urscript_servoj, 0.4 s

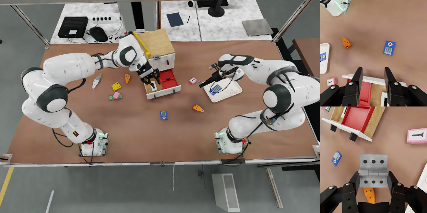R joints 12 -13 -1 -155 57 133 -71, 373 -328 162, -3 62 -79, 62 -61 -50, 54. L joints -46 -2 -2 -120 -39 118 134, 290 34 313, -34 -44 -83, -36 88 -31, 40. Camera -274 -8 1192, 41 1 -91, -1 -100 -2
servoj([0.2128, -0.2240, -0.0150, -2.6989, 0.9907, 2.3193, -1.2312]) # right
rq_move(99) # right
servoj([-0.7956, -0.0300, -0.0304, -2.0977, -0.6803, 2.0548, 2.3397]) # left
rq_move(139) # left

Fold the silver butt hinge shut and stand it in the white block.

servoj([0.2882, -0.2390, -0.0035, -2.6986, 1.1705, 2.2577, -1.3965]) # right
rq_move(215) # right
servoj([-0.7941, -0.0300, -0.0304, -2.0981, -0.6803, 2.0548, 2.3397]) # left
